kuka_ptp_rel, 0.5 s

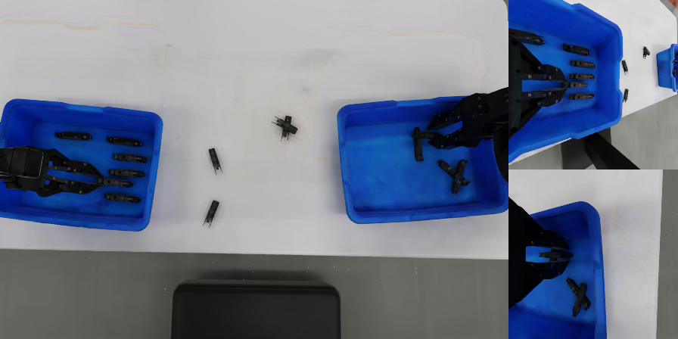R joints -46 -45 47 -60 -163 0 -77, 503 -377 20, -1 21 -98, -100 -3 0, 25. L joints -24 53 -29 -62 4 -22 -81, 392 341 24, -5 -61 -79, -100 9 0, 14. Camera 300 8 851, 14 0 -99, 2 -100 0

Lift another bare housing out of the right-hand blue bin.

R: PTP_REL {A1 0.58, A2 0.61, A3 -1.63, A4 0.21, A5 1.07, A6 -0.07, A7 -0.69}
R: GRIP(0.0)
L: PTP_REL {A1 4.51, A2 6.63, A3 -1.41, A4 -23.11, A5 -9.53, A6 21.44, A7 6.63}
L: GRIP(11.7)
